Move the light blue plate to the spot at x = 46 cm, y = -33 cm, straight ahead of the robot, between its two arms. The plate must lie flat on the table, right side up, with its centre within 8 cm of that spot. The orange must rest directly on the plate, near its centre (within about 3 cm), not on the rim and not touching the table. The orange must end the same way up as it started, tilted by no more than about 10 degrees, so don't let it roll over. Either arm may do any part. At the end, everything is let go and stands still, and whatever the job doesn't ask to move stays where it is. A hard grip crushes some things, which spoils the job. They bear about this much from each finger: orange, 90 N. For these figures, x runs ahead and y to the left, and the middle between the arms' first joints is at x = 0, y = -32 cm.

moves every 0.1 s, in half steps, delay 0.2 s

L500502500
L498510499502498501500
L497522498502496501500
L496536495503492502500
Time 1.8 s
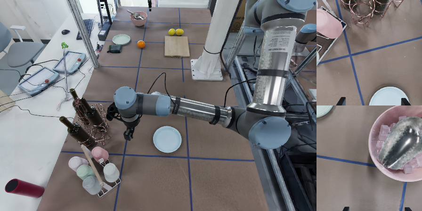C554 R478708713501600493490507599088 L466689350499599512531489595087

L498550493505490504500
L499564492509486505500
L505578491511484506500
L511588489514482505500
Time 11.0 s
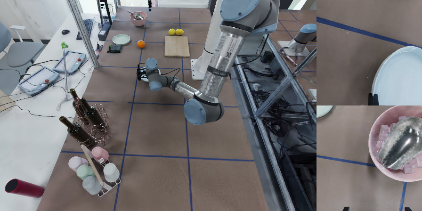C554 R478708713501600493490507599088 L483740488495590542490457590003

L554504665
L543504621
L529502580
L517502543
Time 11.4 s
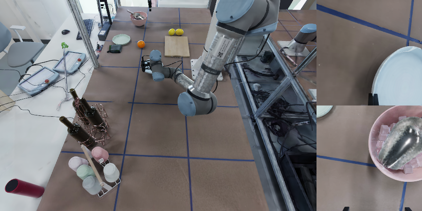C554 R478708713501600493490507599088 L490741511494589544490455589003

L509502522
L504502511
L502504507
L502504504
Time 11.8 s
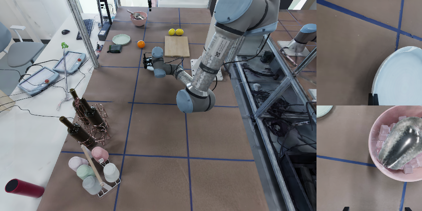C554 R478708713501600493490507599088 L492741518494589545490455589003

hold
hold
hold
hold
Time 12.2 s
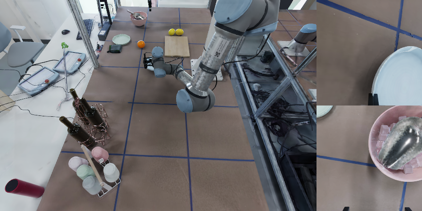C554 R478708713501600493490507599088 L493741519494589545489455589003

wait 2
L500510500
L500522500
L501534498
L500532500
L500530500
L500530500
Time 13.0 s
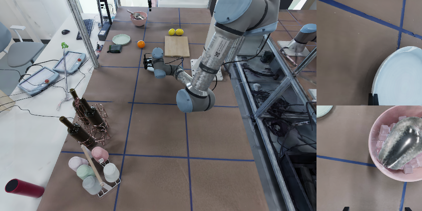C554 R478708713501600493490507599088 L493743519494589545489455589003

L500526500
L502522501
L500514503500500500527
L500510503500500500527
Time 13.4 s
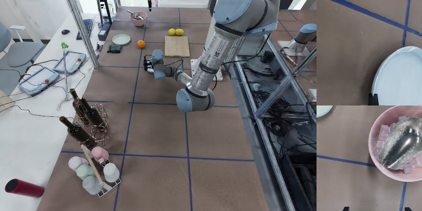C554 R478708713501600493490507599088 L493747519494589545489455589003

L500506503500500500527
L500504503500500500527
L502490494500500500513
L504476485
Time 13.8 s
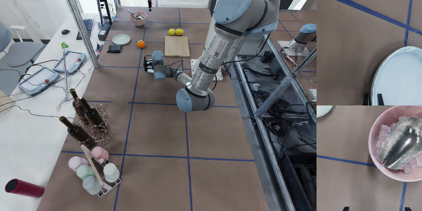C554 R478708713501600493490507599088 L493748519494589545490455589023

L508450466500500500540
L512428449500500500540
L516406429500500500540
L521392417500500500540
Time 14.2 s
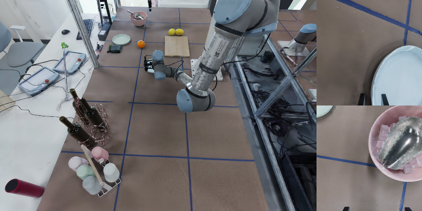C554 R478708713501600493490507599088 L493746518494589545489455589030

L526384407500500500540
L528380401500500500525
L531380398500500500518
L532380396500500500517
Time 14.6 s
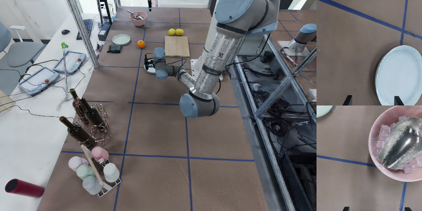C554 R478708713501600493490507599088 L496734509495589545489455589070

L530392405
L527404415
L519432439
L512456461
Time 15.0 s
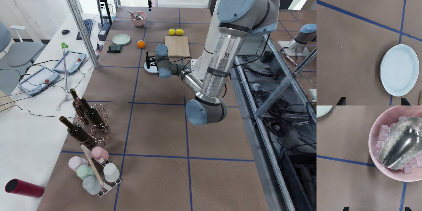C554 R478708713501600493490507599088 L499721497495589545489455589087

L507474478
L504486488
L500492493
L500496497
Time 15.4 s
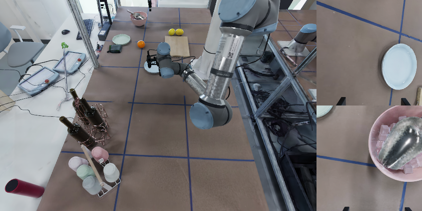C554 R478708713501600493490507599088 L501714491495589545489455589087

hold
hold
hold
hold
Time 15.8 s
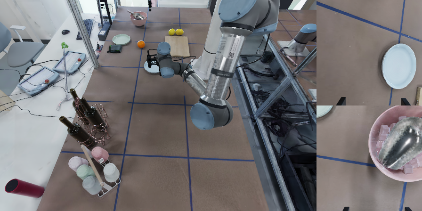C554 R478708713501600493490507599088 L501713490495589545489455589087

R493504490
R473512456503502500500
R444528406507504498500
R415544341510508497500
R395562276512510497500
R413552307510510497500
R413562259508512499500
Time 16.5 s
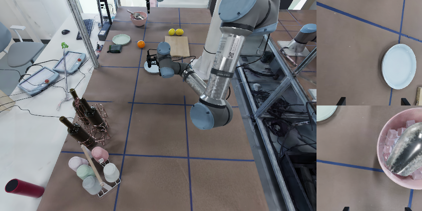C554 R473710703502600496492505600088 L501714491494589545489455589087

R422570218507512500500
R441558265506510502500
R451564225505512504500
R470546296503508502500
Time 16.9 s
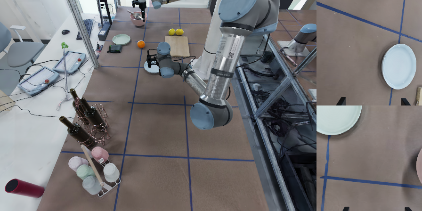C554 R462718676503600500497501600088 L501714491494589545490455589087

R479550262500510503500
R490550247499510504500
R496540295498508503500
R503536303498508503500
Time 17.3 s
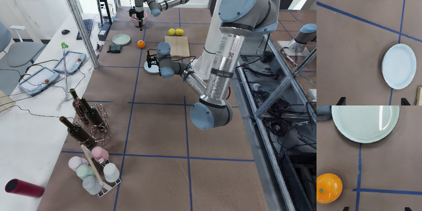C554 R457724647502600501501499600088 L501714491495589545489455589087

R508528345499508502500
R507518392
R505512431
R504506462
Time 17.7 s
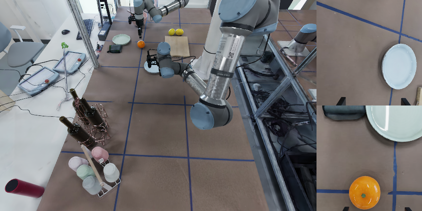C554 R457729623501600500504500600088 L501714491495589545489455589087

R502504481
R500502490
R499500494
hold
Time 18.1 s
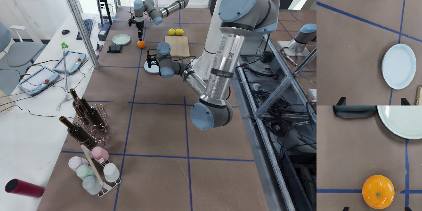C554 R457730617500600500506500600088 L501714491495589545489455589087

hold
hold
hold
hold
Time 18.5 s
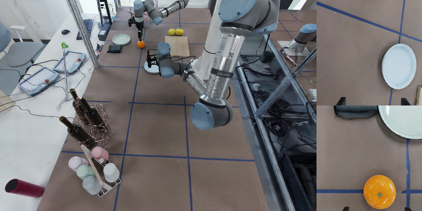C554 R457730617501600500506500600088 L501714491495589545489455589087

R497510508
R492518514
R487526520
R488524519
R489530517
R492534514
R493540512
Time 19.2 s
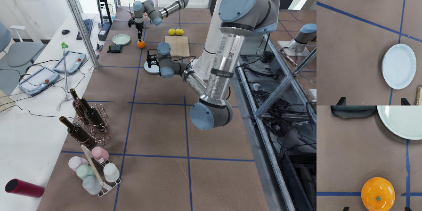C554 R456733618501600500506500600088 L501714491495589545489455589087

R495536509
R498540506
R499540504
R500544503
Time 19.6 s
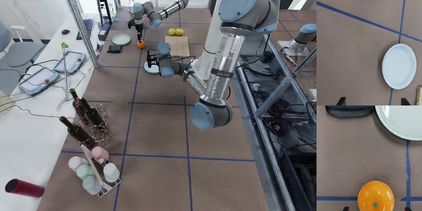C554 R455737619500600500506500600088 L501714491495589545489455589087

R500538500
R500538500
R500540500
R500544500
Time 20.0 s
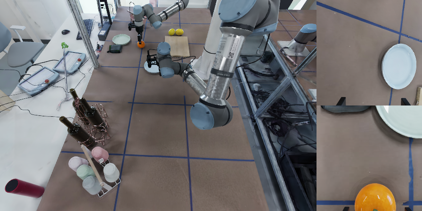C554 R455742620501600500506500600088 L501714491495589545489455589087

R500536500
R500534500
R500532500
R501526498
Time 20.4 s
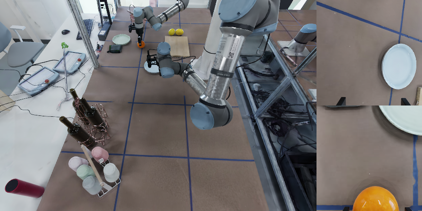C554 R455746620501600500506500600088 L501714491495589545489455589087

R500522497
R500516497499500502460
R498510499499500502460
R500506500499500502460
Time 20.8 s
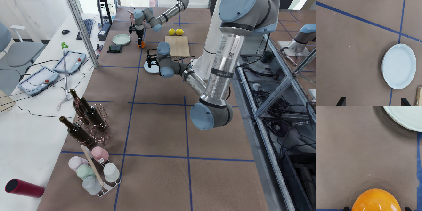C554 R455750620501600500506500600088 L501714491495589545489455589087

hold
R502504501500500500460
R502504501500500500460
R504488498500500500460
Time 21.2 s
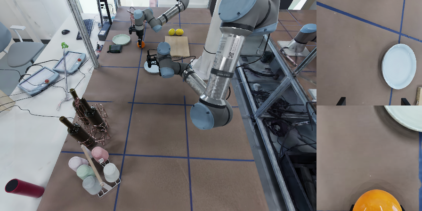C554 R455750620500600500506500600068 L501714491495589545489455589087

R504474495500500500460
R511448479
R518424463
R525408444
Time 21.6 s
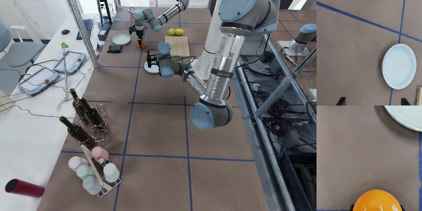C554 R455750619500600500506500600068 L501714491495589545489455589087

R532398429
R533404424
R533414422
R525438441
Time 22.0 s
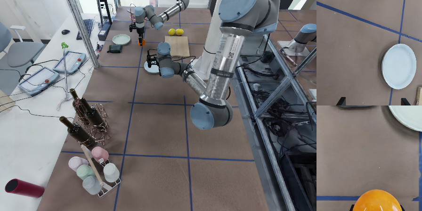C554 R458740614500600500506500600068 L501714491495589545489455589087

R518460461
R510476477
R504488488
R503492492
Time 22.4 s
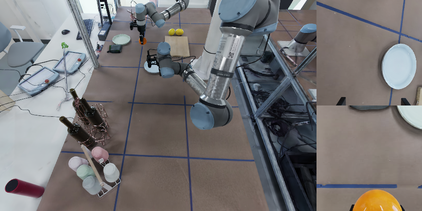C554 R461732606500600500506500600068 L501714491495589545489455589087

R501496496
hold
hold
hold
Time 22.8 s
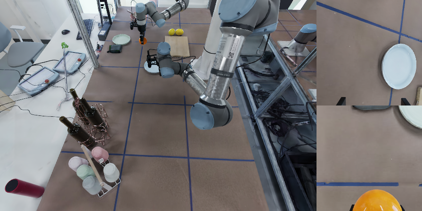C554 R462731605500600500506500600068 L501714491495589545489455589087

hold
R508510463
R538530365501498498490
R587550242
R583546261
R569536311
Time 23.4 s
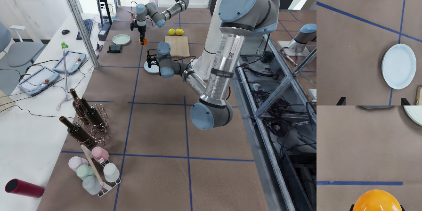C554 R463732599500600500505500600068 L501714491495589545489455589087

R606536261
R586526316
R623526261
R599518316
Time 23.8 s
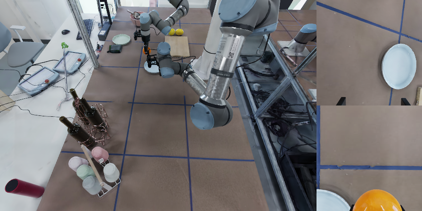C554 R473737571500600500505500600068 L501714491495589545489455589087

R599512329
R570508382
R547504425
R526504460
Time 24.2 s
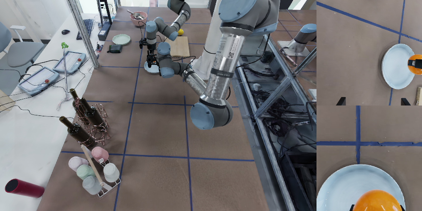C554 R486739547500600500505500600068 L501714491495589545489455589087

R512502481
R506502492
hold
hold
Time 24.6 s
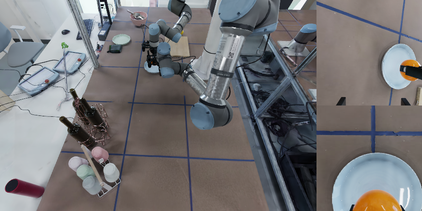C554 R490740540500600500505500600068 L501714491495589545489455589087

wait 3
R496512505
R492522507
R488532509
R486538512
